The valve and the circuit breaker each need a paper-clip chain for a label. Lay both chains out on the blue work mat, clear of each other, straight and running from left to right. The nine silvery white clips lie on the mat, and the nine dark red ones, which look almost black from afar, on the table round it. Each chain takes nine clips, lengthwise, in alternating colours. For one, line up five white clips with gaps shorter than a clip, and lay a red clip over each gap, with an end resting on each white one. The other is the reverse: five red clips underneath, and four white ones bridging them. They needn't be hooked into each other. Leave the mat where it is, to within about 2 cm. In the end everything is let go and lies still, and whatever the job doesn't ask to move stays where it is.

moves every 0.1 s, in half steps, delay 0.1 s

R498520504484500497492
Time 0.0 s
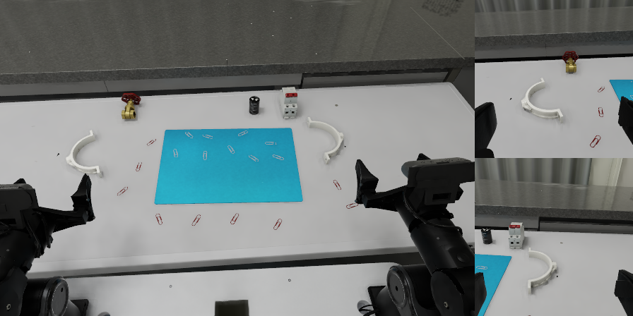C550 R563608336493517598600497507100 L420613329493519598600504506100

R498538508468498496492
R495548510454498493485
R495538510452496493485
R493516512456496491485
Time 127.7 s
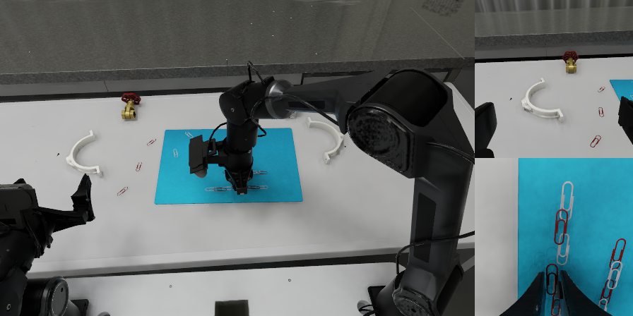C550 R499646348502600496494504600008 L420613329493519598600504506100

R496484508506506504492
R494484508506502504492
R494484508506502504492
R494484508506502504492
R496486508506502504492
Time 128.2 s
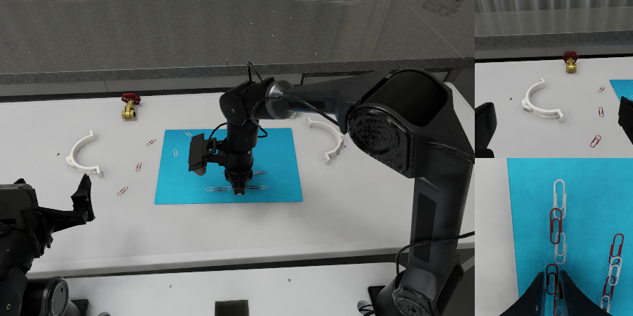C550 R499646348502600496499504600008 L420613329493519598600504506100

R496486506
R496490504
R498494502
hold
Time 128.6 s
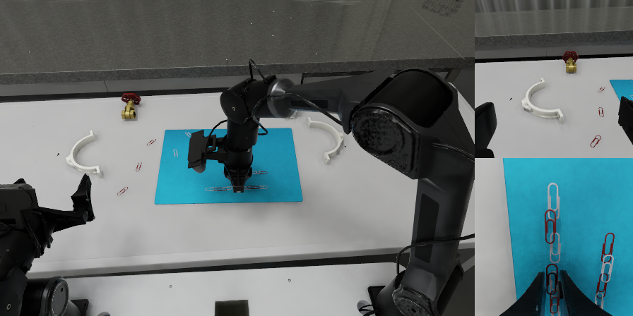C550 R498645349500600498499502600008 L420613329493519598600504506100

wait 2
R500506500
R498512500
R498516500
R500520500
R500522500
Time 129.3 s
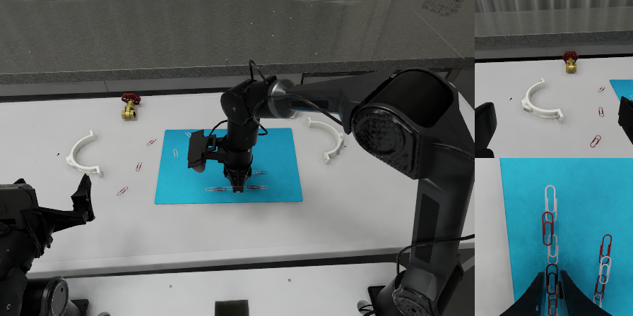C550 R498645350499600499499501600008 L420613329493519598600504506100

R500524498
R502520498
R502518496
R502514496
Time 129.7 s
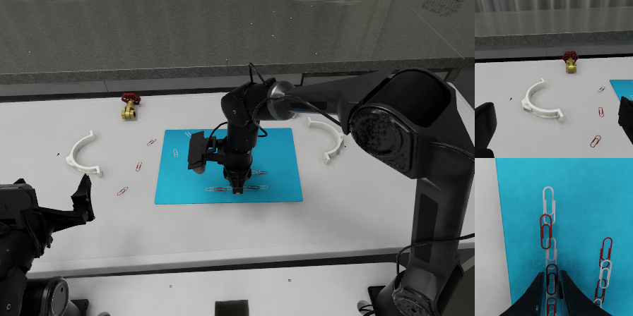C550 R498646350499600500500500600008 L420613329493519598600504506100

R502514498
R502514498
R502514498
R502510498
R502506498
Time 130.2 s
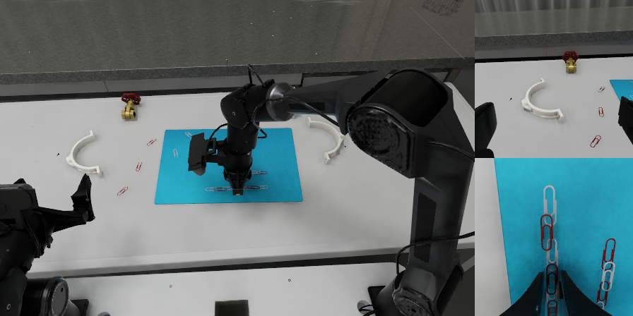C550 R498648350500600499500501600008 L420613329493519598600504506100

hold
hold
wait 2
R500500500498500500514 L502514502484502503492
R500500500498500500508 L506528502468506506492
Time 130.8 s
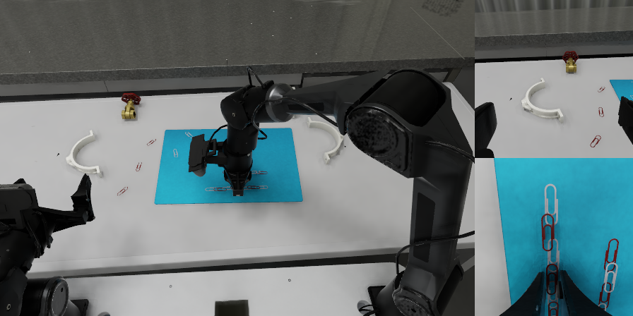C550 R498648350500600499500501600009 L420613329493520598600504506098

R498484498 L508530502457508509485
R498466500 L512516505455512511485
R526460502500508500511 L510504507461512514485
R556456501500518500511 L509500509467512512485
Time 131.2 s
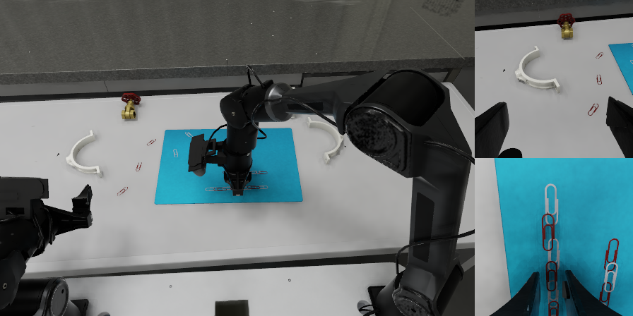C550 R498647350500600498500502600018 L422620329496543590600508501077

R578458503500528500505 L508498506471512510485
R568470500498524500500 L506496506479510509485
R568474498498524500500 L506494506479510509485
R574472497498526500500 L507496508477510509485
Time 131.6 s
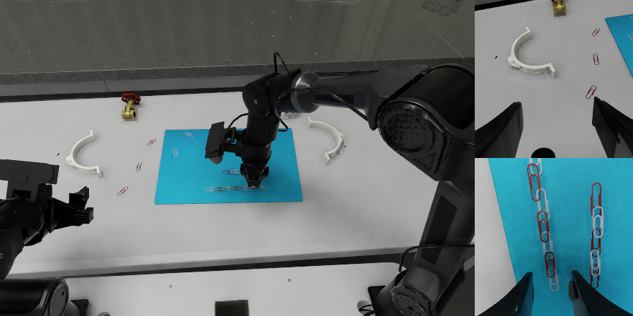C550 R508642350500600499512501599026 L422621330498556583599513494054

R586470497498530498500 L509496509474512506485
R568476498496524498500 L510496507480510505485
R568478496496524498500 L509496509478510505488
R574478495496524498500 L509498509476510505494
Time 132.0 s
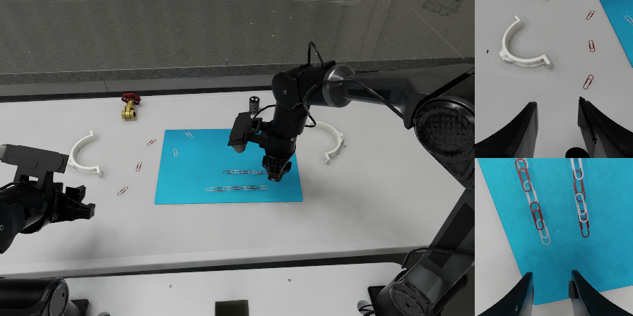C550 R519637351499600499526501597026 L423622331500566575598516486031

R586476495496528498500 L511498511472510506500
R568480494496522498500 L510498507478508505500
R568482494496524498500 L511500509478508503500
R574480495496526498500 L509502509476510505500
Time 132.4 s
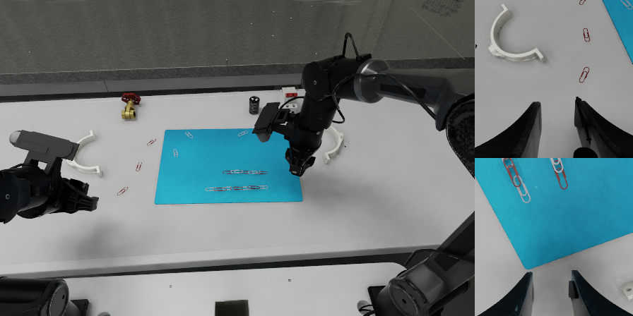C550 R530634351499600499537501593026 L424623333501575567597516481028

R586478495496530498500 L511502511472514506500
R568484494494522498500 L510498507478512505500
R561486492494528498500 L515502511472514506500
R561488492494536498500 L519510515461518508500
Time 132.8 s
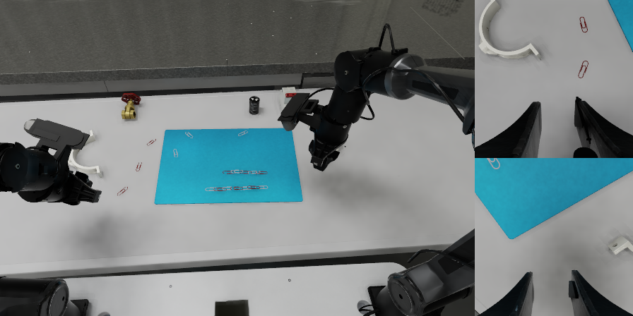C550 R542630352499600499552501586026 L425624336501583555595517473028

R545492493494530498500 L523514523455522509500
R524498493494516498500 L521518523453524509500
R510502493494506498500 L523522523453526509500
R506502492 L523526521451526509500
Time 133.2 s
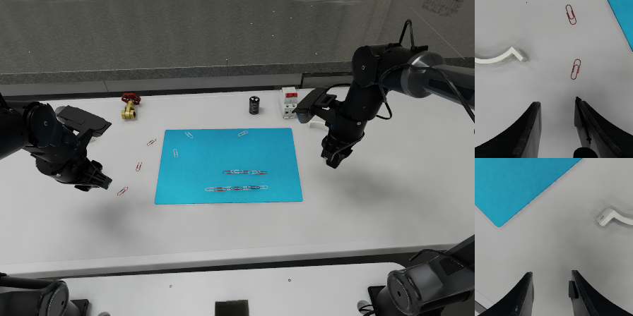C550 R548628352499600499563502578026 L428628343502594535590513459028

R506502494 L525526516453524507500
R506504494 L524522507458520505500
R504502496 L520514499464518504500
R502502498 L515502487474512502500
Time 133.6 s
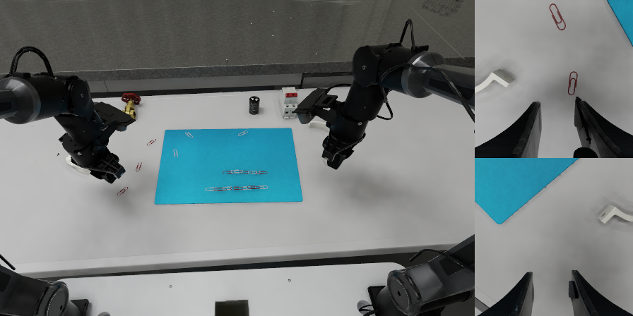C550 R548628351499600498563502578026 L431636350501599514584507446028

L511496481480508501500
L509494477482506501500
L507494476484506501500
L508492474484504499500
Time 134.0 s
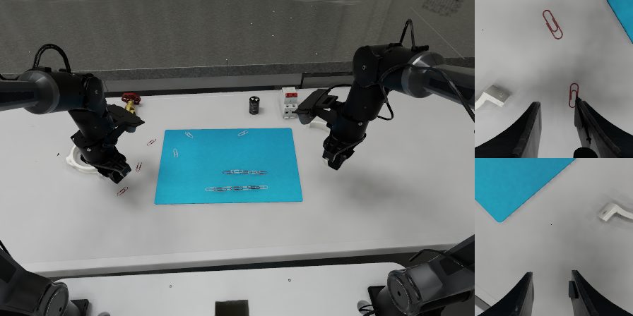C550 R549628351499600497563503577026 L432639352500600508582505443028

L508492474486504499500
L509490477486504499500
L509488477486504499500
L509482477488502499500
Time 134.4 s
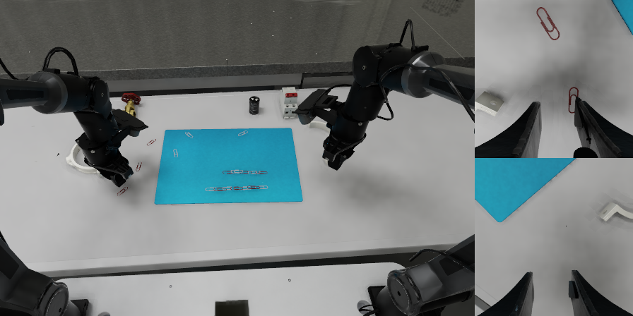C550 R549628351500600497563503577026 L433643352500600504580502441028

L507476476490502499500
L506474474492502500500
L506472474492500500500
L506472474492500500500
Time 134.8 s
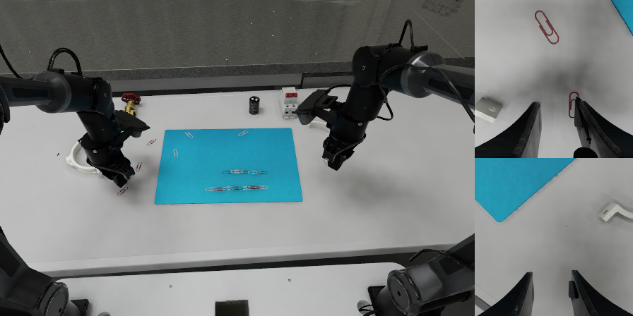C550 R549628351500600497563503577026 L433644353500600503580502440028

L506472472492500500500
L504474474492500500500
L501482476492500500500
L501490482492500500500
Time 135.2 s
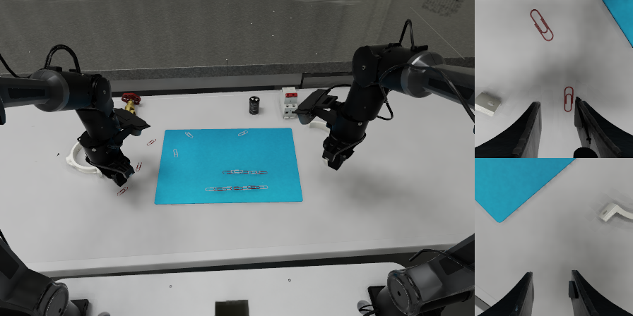C550 R549628351500600497563503577026 L433642352500600502579501439028

L501496488
L500498494
hold
hold
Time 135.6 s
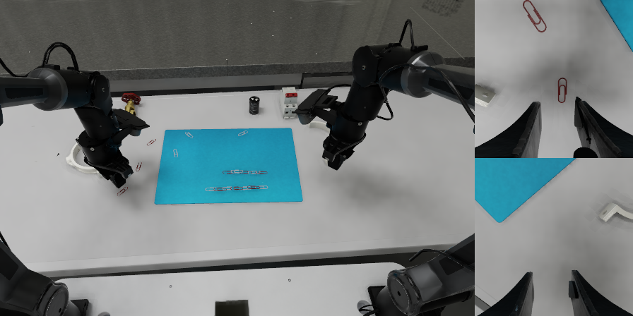C550 R549628351500600497563503577026 L434640350500600499580499440028

hold
L502520496
L504538494
L504544492
L502542494
L500536494
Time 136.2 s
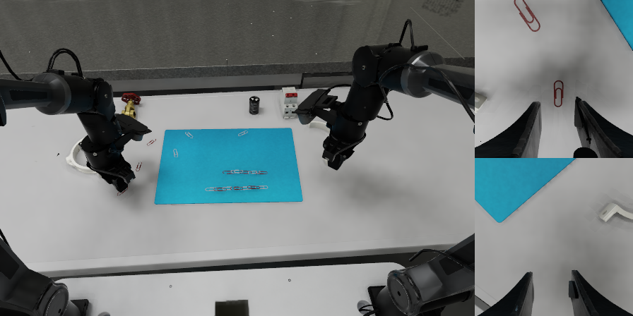C550 R549628351500600497563503577026 L434643349500600499579499439028

L500534494
L498532494
L498528494
L498526496
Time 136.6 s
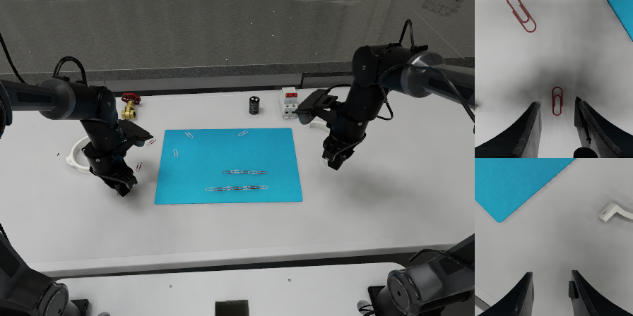C550 R549628351500600497563503577026 L434647349500600499579499439028

L498526496
L498526496
L498524494
L498520494500500500492
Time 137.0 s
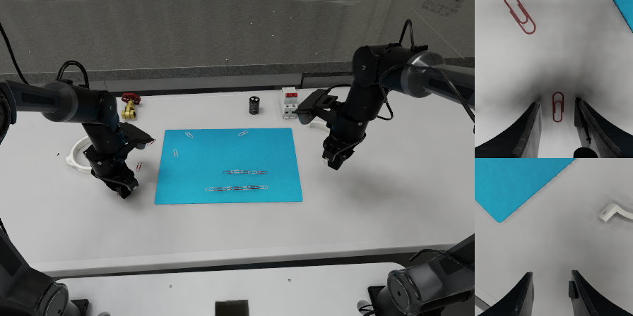C550 R549628351500600497563503577026 L434649349500600499579499439028

L498516494500500500492
L498514494500500500486
L498512494498500502487
L498514494498500502490
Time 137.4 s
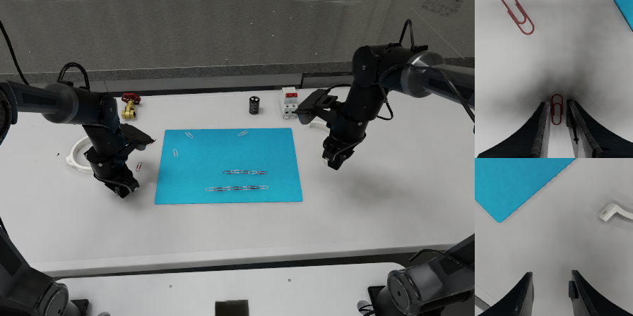C550 R549628351500600497563503577026 L435650349501600499580499439012

L496512496498500502494
L496512496498500502494
L496512496498500502495
L496512496
L496486496
L496462496
L524454503500510502493
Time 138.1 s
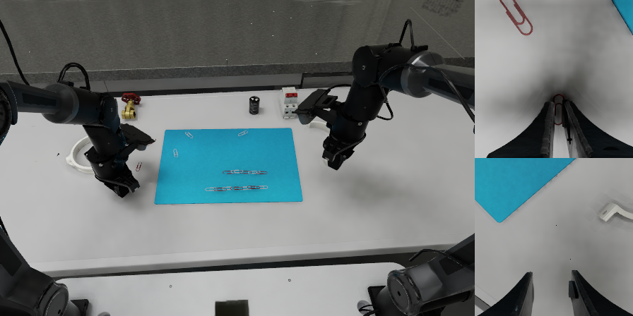C550 R549628351500600497563503577026 L435649348501600499580499439008

L551450513500518502493
L571454518500526502493
L553466513500520502493
L555476513500520502493
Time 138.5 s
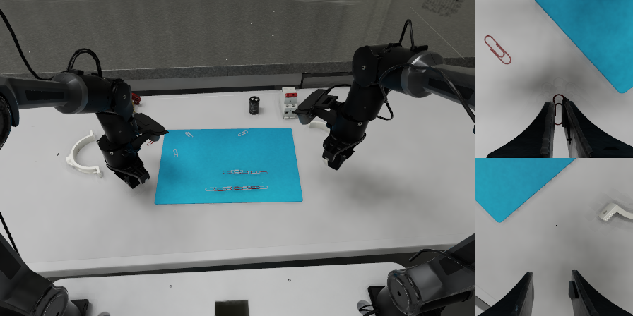C550 R549628351500600497563503577026 L444642350501600500573499432008

L561480516500522504493
L575480519500526504493
L557482516500520502493
L557484516500520502493
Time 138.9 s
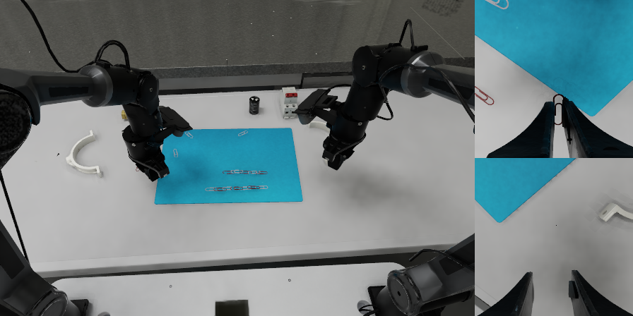C550 R549628351500600497563503577026 L455640353501600500564499423008

L563486518500524504493
L575486521500528504493
L579486521500534502493
L571488520502534502493
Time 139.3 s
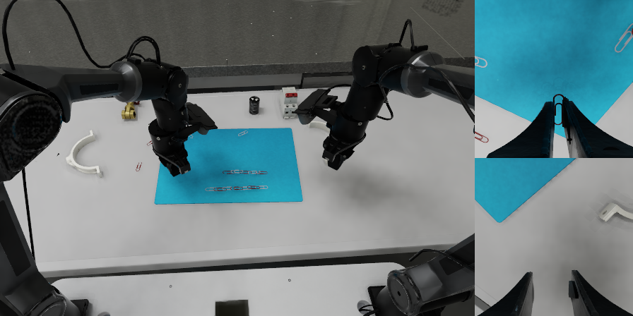C550 R549628351500600497563503577026 L467640356501600499553498415008

L557488516502532502493
L545490513502530502493
L537490512502530502493
L531488514504528502493
